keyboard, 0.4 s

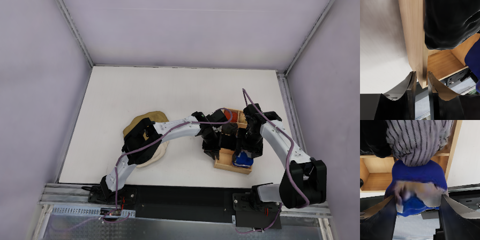R 278 874 334, 0 100 2, 97 1 -22, 51. L 165 920 351, 43 90 -10, 88 -44 -19, 11. Camera 973, 0 87 50, 100 0 0

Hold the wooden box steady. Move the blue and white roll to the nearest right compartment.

R> f12 s4 k1 z17 L> x6
